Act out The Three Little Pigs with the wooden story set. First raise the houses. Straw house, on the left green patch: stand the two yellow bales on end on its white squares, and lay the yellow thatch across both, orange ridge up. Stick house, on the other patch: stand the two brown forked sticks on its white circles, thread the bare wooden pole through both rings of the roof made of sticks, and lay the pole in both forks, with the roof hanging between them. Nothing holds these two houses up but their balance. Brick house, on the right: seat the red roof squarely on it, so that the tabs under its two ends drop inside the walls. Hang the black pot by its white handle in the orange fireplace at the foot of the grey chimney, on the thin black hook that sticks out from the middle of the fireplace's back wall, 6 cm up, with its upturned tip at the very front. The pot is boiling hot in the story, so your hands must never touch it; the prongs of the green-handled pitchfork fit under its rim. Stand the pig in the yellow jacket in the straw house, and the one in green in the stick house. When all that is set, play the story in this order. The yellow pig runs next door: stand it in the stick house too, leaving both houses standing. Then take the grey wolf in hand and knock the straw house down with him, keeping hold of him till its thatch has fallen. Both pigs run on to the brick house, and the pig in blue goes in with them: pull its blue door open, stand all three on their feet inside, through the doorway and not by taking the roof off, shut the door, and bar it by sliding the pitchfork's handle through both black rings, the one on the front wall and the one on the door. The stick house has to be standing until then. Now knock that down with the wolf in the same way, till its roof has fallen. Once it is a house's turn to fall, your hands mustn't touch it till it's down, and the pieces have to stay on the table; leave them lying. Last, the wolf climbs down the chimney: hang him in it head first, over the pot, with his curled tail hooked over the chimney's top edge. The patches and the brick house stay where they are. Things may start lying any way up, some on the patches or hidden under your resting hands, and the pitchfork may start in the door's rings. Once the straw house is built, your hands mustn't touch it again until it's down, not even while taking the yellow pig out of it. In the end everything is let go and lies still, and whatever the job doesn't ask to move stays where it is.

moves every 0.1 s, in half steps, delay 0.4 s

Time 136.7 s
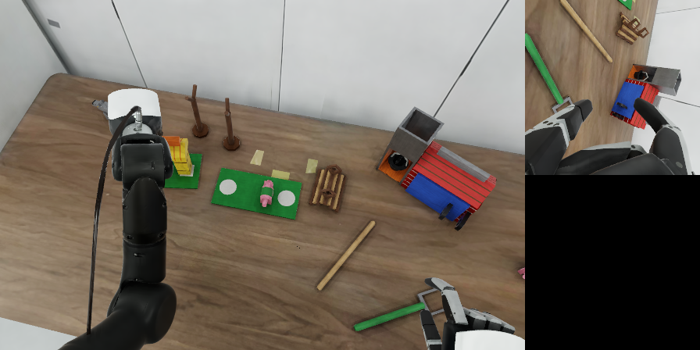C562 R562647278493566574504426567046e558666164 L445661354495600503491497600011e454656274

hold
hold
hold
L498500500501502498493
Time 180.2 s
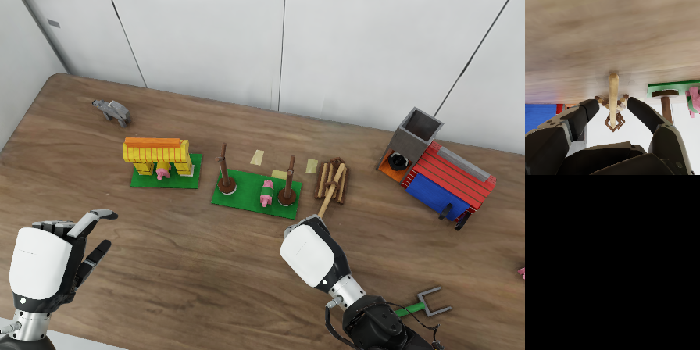C562 R525685318535561571412495547029e584654226 L436653304547563562522424561044e399670199

R504502516
R504500516502498501482e490506502
R502496516502498501482e493506504
R502496510500500500490
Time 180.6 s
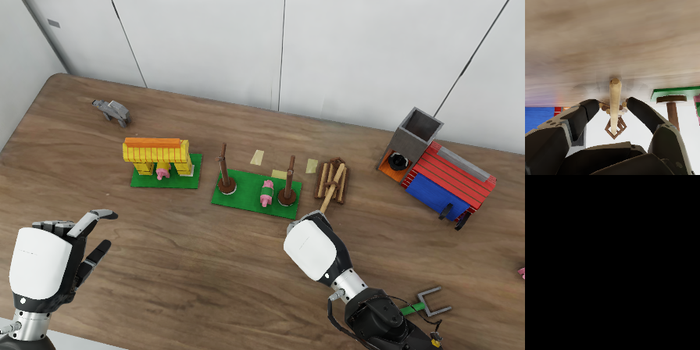C562 R526687320535561571412495547029e583654227 L436653304547563562522424561044e399670199

R501500504
R499500504500500500486
R501500504500500502486
hold
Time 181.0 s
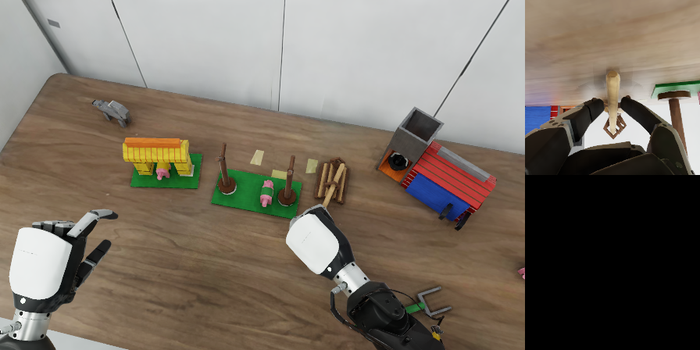C562 R527686323534561572412494547016e582655228 L436653304547563562522424561044e399670199

hold
hold
hold
R500498500499498502496
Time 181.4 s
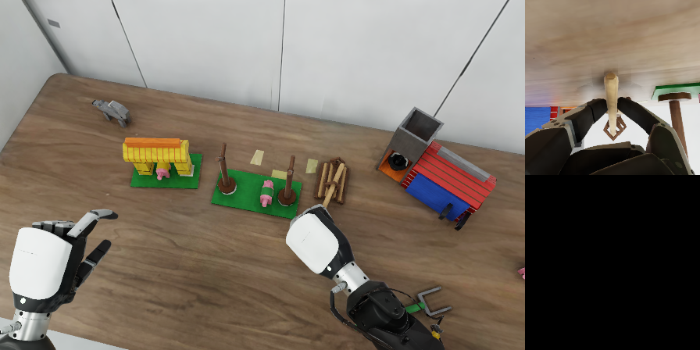C562 R527687323534561572412494547009e582655228 L436653304547563562522424561044e399670199

R502496500497496507496
R502494500498496509496
R503494497497494507496
R503494495496494507496
R503494497496494507496
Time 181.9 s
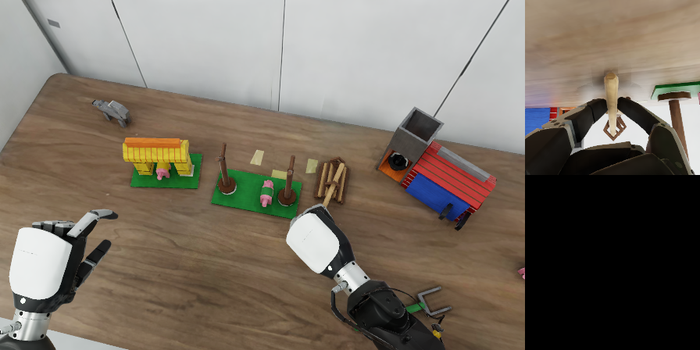C562 R526686323532562571412492546009e582654228 L436653304547563562522424561044e399670199

R503494497497496507496
R503494497497496507496
R503494495498494509496
R503494497498494509496
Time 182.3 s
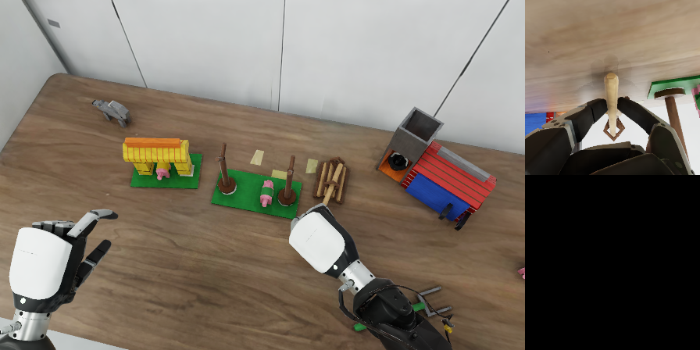C562 R526685322526566571411488543009e584654228 L436653304547563562522424561044e399670199

R505494497498496509496
R503494497496496507496
R503492497496496507496
R503492497498494509496
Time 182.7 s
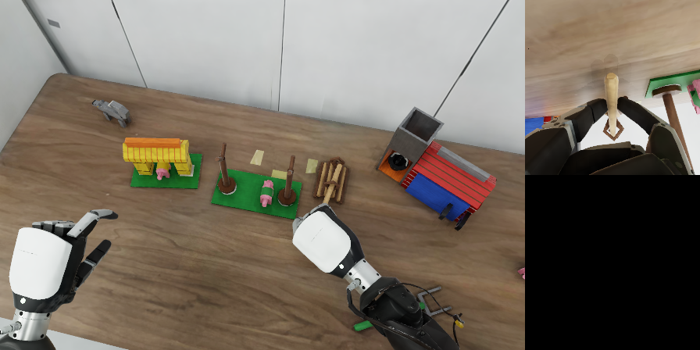C562 R527685322520568571410484541009e585653227 L436653304547563562522424561044e399670199

R503492497498494509496
R506494499497496507496
R504492499497496507496
R503492497498494509496
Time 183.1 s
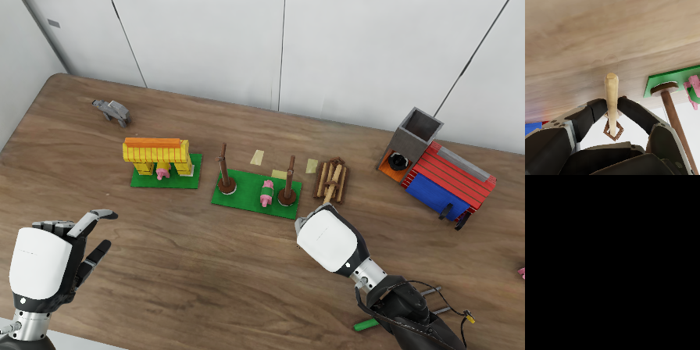C562 R527683321514571569410479539009e586652227 L436653304547563562522424561044e399670199

R503492497498494509496
R506492499497496507496
R504492499497496507496
R504492499498494509496
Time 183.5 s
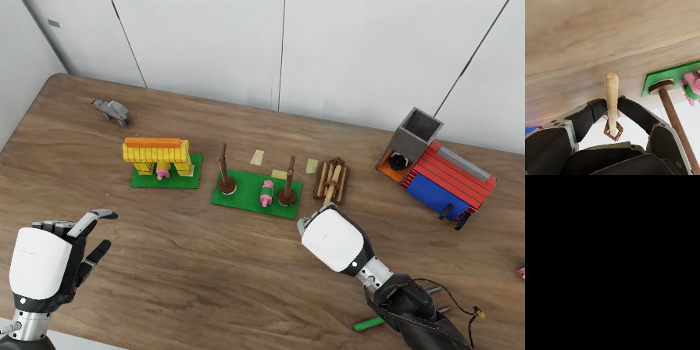C562 R527683320507573568410475536009e587651227 L436653304547563562522424561044e399670199

R504492499498494509496
R504492499498496509496
R504492499498496509496
R503492497498494509496
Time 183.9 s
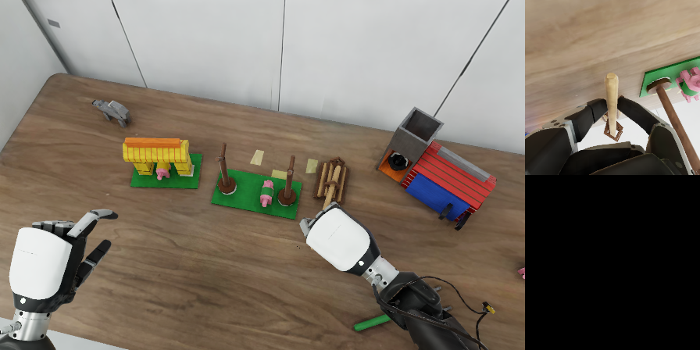C562 R528682320500575567411470534009e588650227 L436653304547563562522424561044e399670199

R505492497497494507496e512482509
R503492497497496507496e512480509
R504490499497494507496
R504490499498494509496
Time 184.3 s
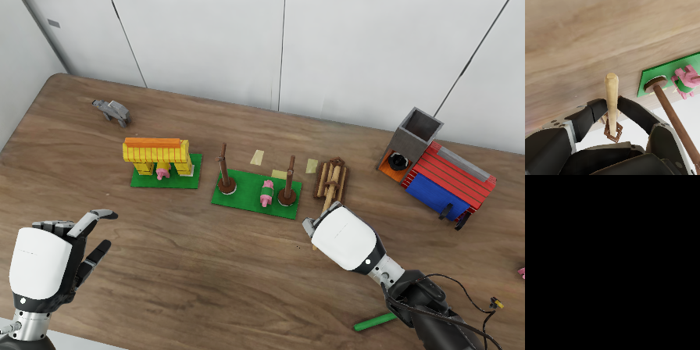C562 R528681320495575565412466532009e588649228 L436653304547563562522424561044e399670199

R504492499497494507496
R503492497497496507496
R501490498498496509496
R501492498498494509496e509480514
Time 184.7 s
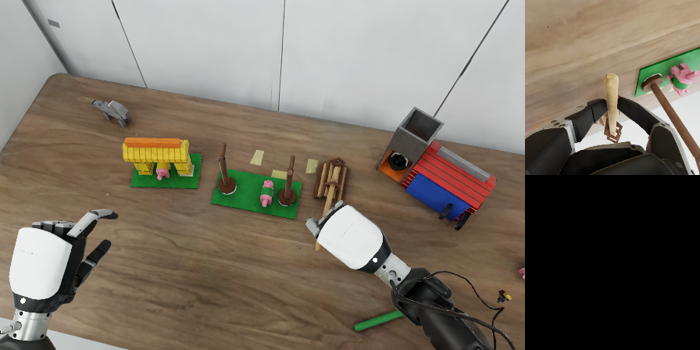C562 R529679319488577563413461530009e590647229 L436653304547563562522424561044e399670199

R502494500499496506496e509482512
R502496501
R500494502
R500494500
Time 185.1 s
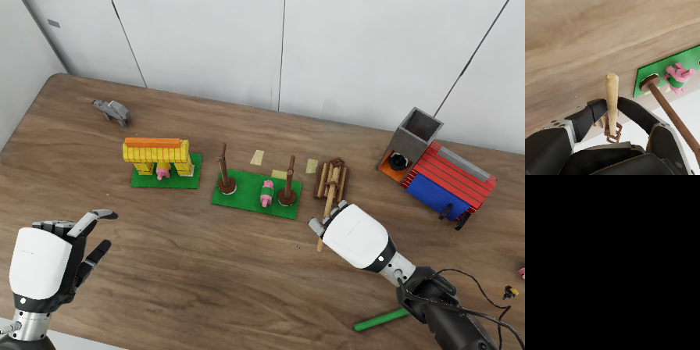C562 R529679318482577561415457529008e590646230 L436653304547563562522424561044e399670199

R500494500
R500496500
hold
hold
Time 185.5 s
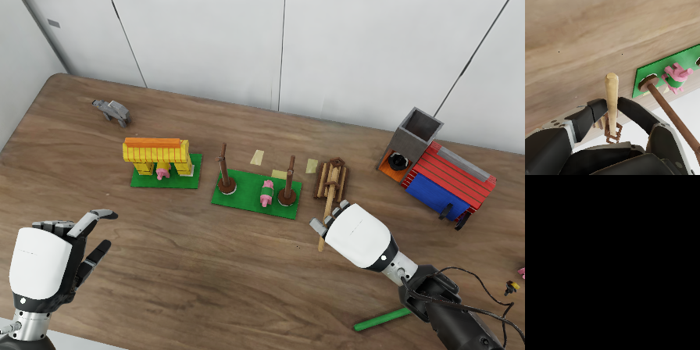C562 R530679318482577561414457528008e591644231 L436653304547563562522424561044e399670199

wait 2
R500500510
R500502518500502500496
R502502526
R500500527
R500500527
R500500529e493484532
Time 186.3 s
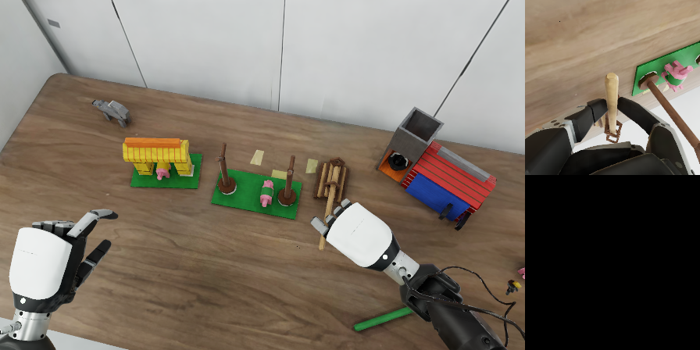C562 R531678320482577562414457529008e591644232 L436653304547563562522424561044e399670199

R500500529e494482534
R502500528
R502500528
R502500528
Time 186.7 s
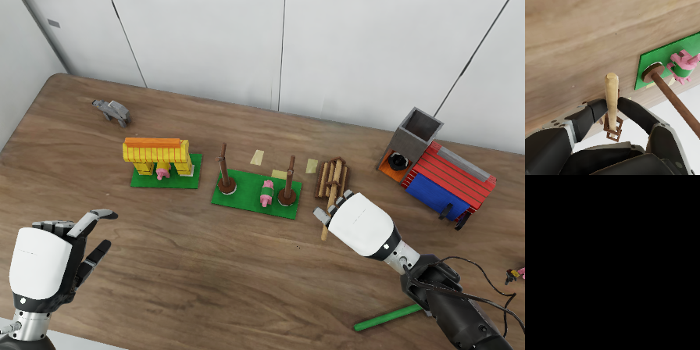C562 R532678325482577561415456529008e589643236 L436653304547563562522424561044e399670199

R500502527
R499500523
R498500519e491484525
R497500515e493482524
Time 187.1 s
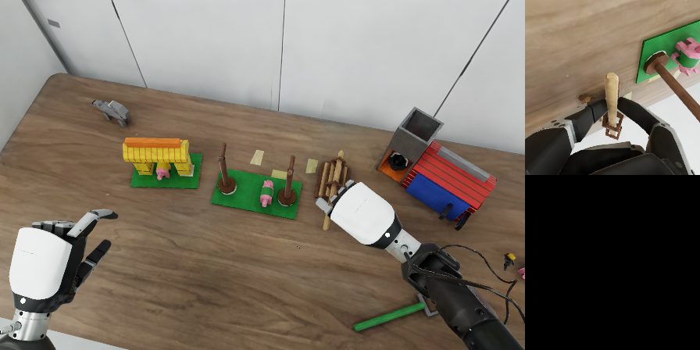C562 R533678330483577562415457529008e587641241 L436653304547563562522424561044e399670199

R500502516
R500502516
R499500515
R495502505
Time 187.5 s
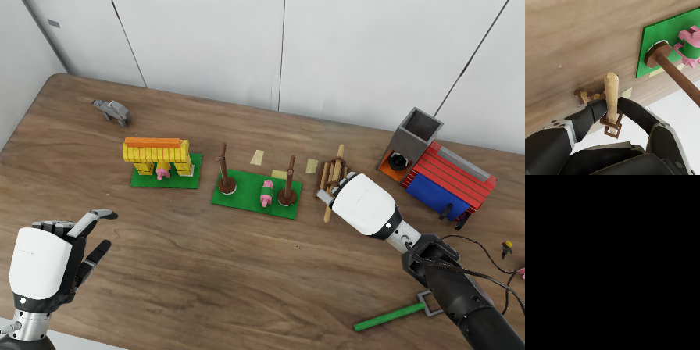C562 R534678334482577562415456529008e585639245 L436653304547563562522424561044e399670199

R494502501
R494502499
R496502499
R495502497
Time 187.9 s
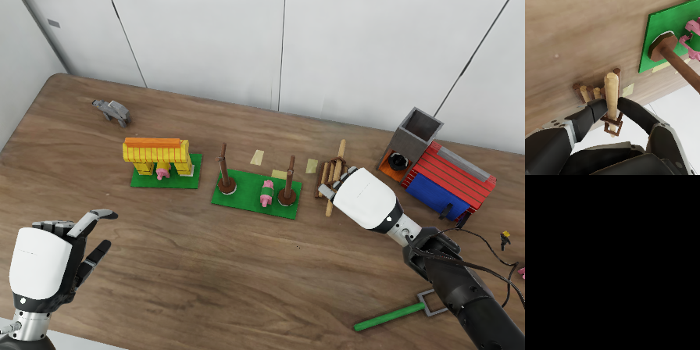C562 R535678336483576562415457529008e584638248 L436653304547563562522424561044e399670199

R496502499
hold
hold
hold
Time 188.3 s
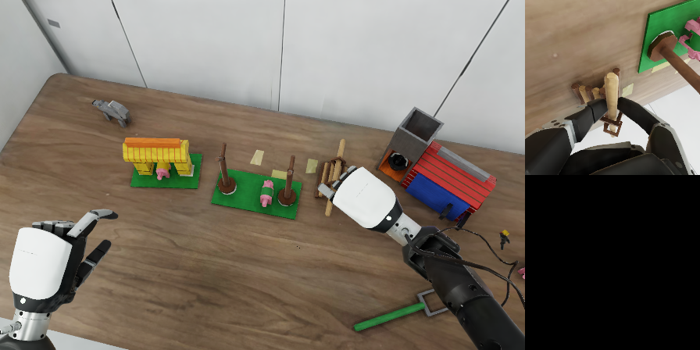C562 R534678336483577562414457529008e584638248 L436653304547563562522424561044e399670199

hold
hold
R502490500
R502478500
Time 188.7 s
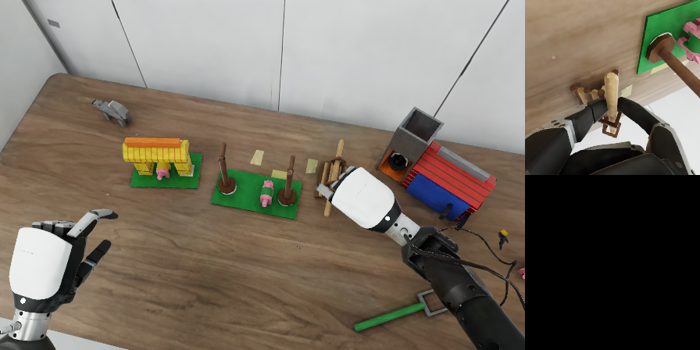C562 R534678336482577562414457529008e584638248 L436653304547563562522424561044e399670199

R502472501
R507470503
R507468503
R505468503e519470502
R503468503e517468504
R503470503
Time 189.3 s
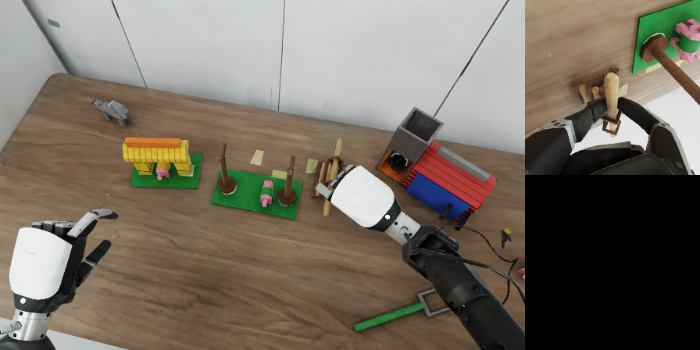C562 R533675336482577561414457529008e586636248 L436653304547563562522424561044e399670199

R505480503
R505490503
R505496503
R505498503
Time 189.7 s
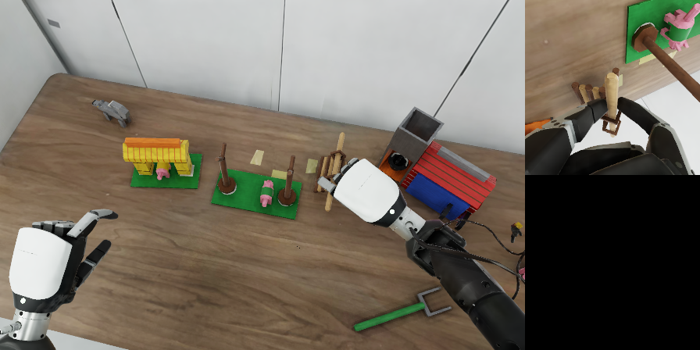C562 R533670336481577561415456528008e588633248 L436653304547563562522424561044e399670199

R505498503
R505498503
R505498503
hold
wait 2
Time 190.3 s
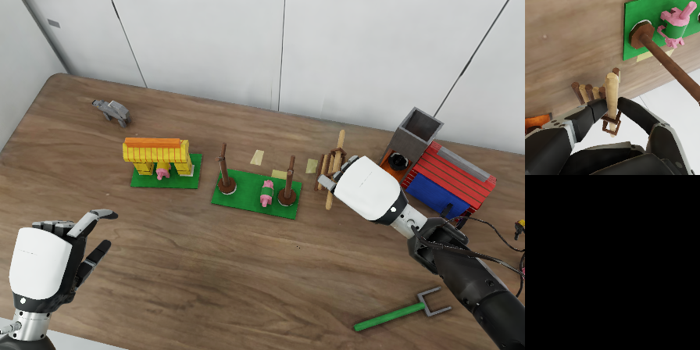C562 R533669336482577561414457528008e589631248 L436653304547563562522424561044e399670199

R500478498498498490496
R497458497497494480496
R491428496498488472496
R487412495496484466496
R480406494498480464496e517382531
R476402495500478465496e504374536
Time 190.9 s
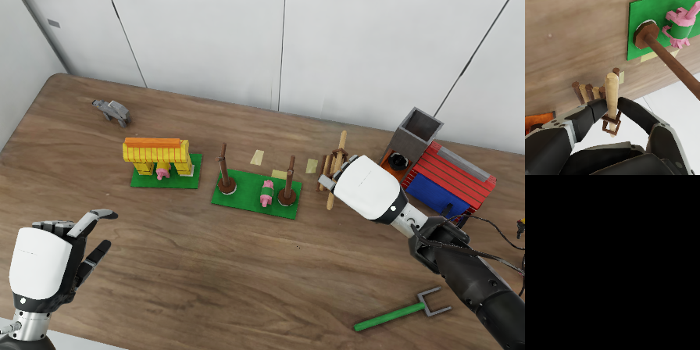C562 R534667336487579559412463529008e591626249 L436653304547563562522424561044e399670199

R477410497499478461496
R477416499499480461496
R478424501504482462496
R477430499504482462496e468392530
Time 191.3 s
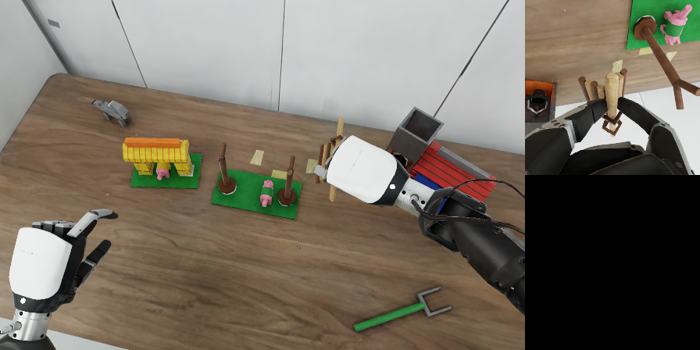C562 R531653334498583555403484521008e594610252 L436653304547563562522424561045e399670199

R475442500504480462496e456378531
R478448501505476462496
R474454502508472463496
R476460502508472465496
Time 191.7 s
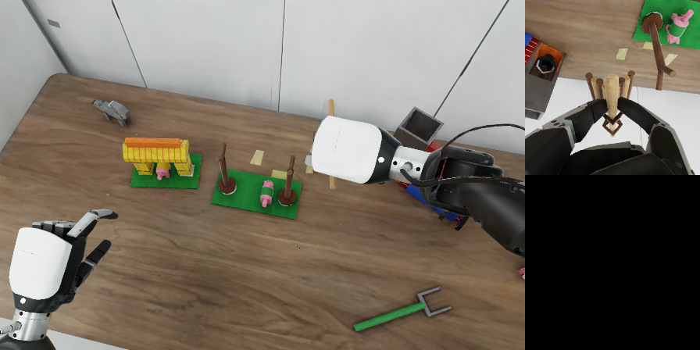C562 R528640333515582555401512509008e589588259 L436653304547563562522424561045e399670199

R478468503509470467496
R478472503509470469496
R478478503510470471496
R478482501508468472496e437450513
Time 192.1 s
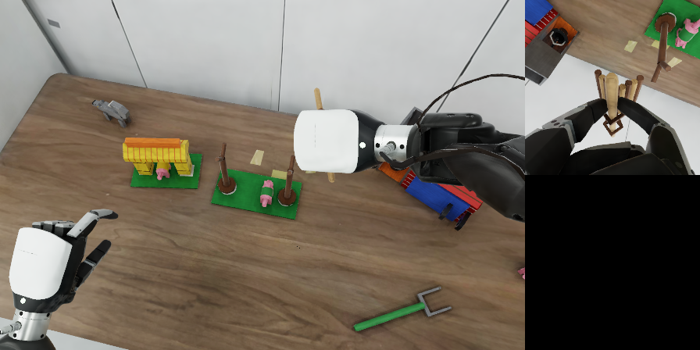C562 R524635333522577560405531495008e582572262 L436653304547563562522424561045e399670199

R478486501508466473496e439456512
R479486505511466475496
R479490505511466477496
R477494505510466479496
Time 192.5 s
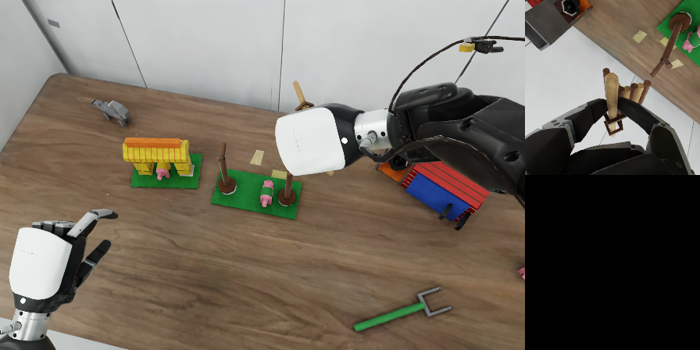C562 R521631332523570568415548479008e571562265 L436653304547563562522424561045e399670199

R474498504510466481496e443476509
R475498506510466483496e440474508
R481502505512464479496
R481504506514464480496
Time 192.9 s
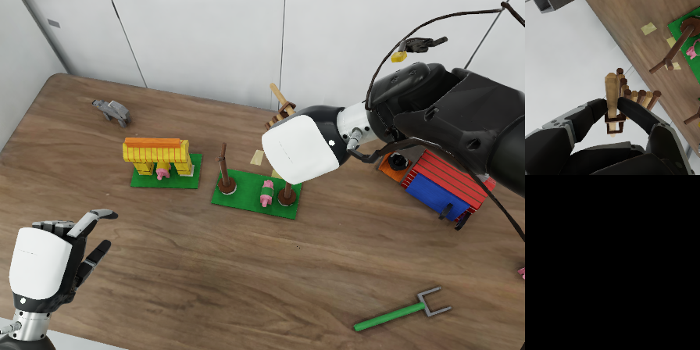C562 R519630333516561577431563465008e562556267 L436653304547563562522424561045e399670199

R477510505513466485496
R475514506513466487496
R477518505513466487496
R479522505514466489496
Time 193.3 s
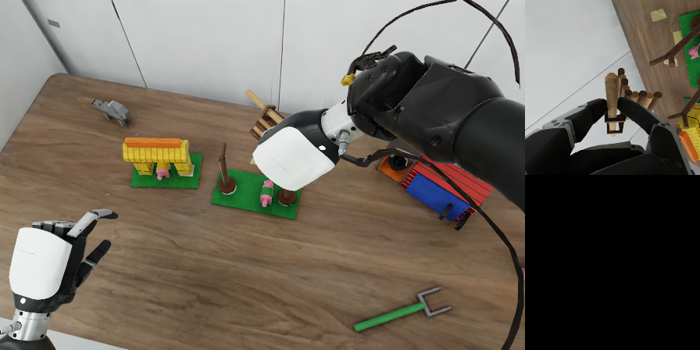C562 R515630334503553585448573456008e554554269 L436653304547563562522424561045e399670199

R479526507516466488496
R481532508518468490496
R489526505511482493496
R492524502509486496496
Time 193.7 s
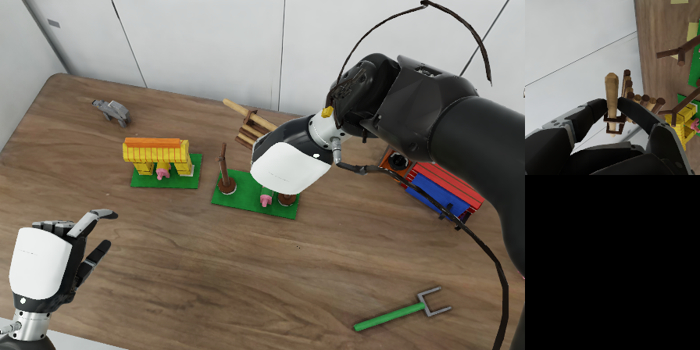C562 R511632336487543589465582455008e551555270 L436653304547563562522424561045e399670199

R493524504511482495496
R492524502511484495496
R494524501507488496496e514522507
R494522501507490496496e518524506
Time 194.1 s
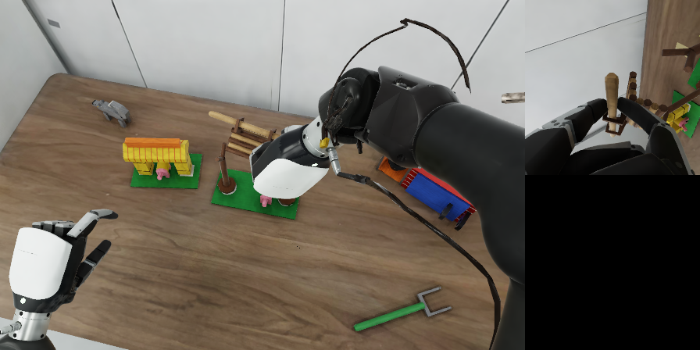C562 R508636338473534590478589460008e550557272 L436653304547563562522424561045e399670199

R492522502508492498496
R499520502510492498496
R500518500508492498496
R500512498
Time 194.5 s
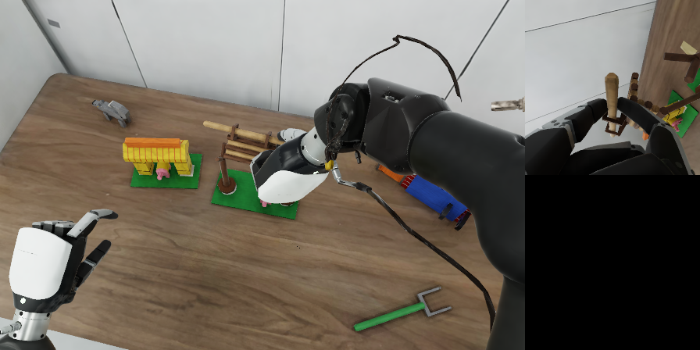C562 R507639338466530589484592463008e550559273 L436653304547563562522424561045e399670199

R502508500
R504506501e509510502
R504504501e509510502
R504506499
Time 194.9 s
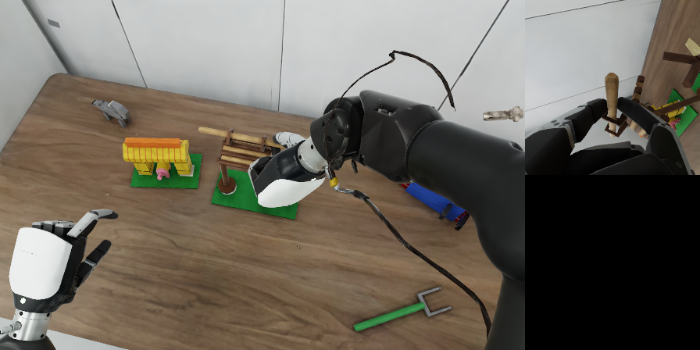C562 R506641339462525589486594468008e552561273 L436653304547563562522424561045e399670199

R504506499
R502504500
R502504500
R500502500
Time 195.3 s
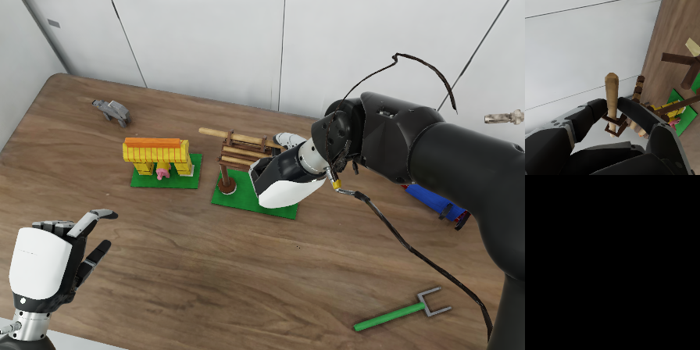C562 R506641339462525589486594468008e552562273 L436653304547563562522424561045e399670199

hold
hold
hold
R502514500
